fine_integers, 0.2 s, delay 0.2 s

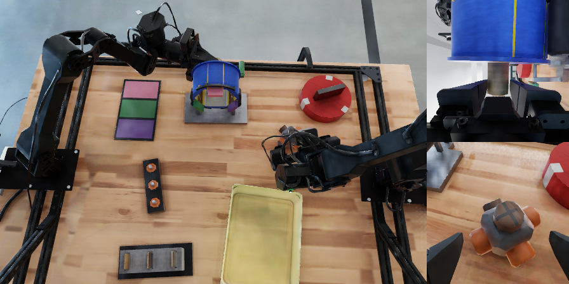R 94 -212 58, 73 18 -66, 26 -97 2, 79. L 289 18 130, -32 -95 1, 1 -1 -100, 30. Camera -232 -10 863, 37 3 -93, 4 -100 -1
9432,-21203,5826,-27532,-3728,-12542,7854,28926,1795,12974,-3450,-20453,20613,3027

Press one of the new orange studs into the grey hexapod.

8708,-21534,5950,-26190,-3497,-14830,7980,28929,1795,12970,-3447,-20455,20614,0
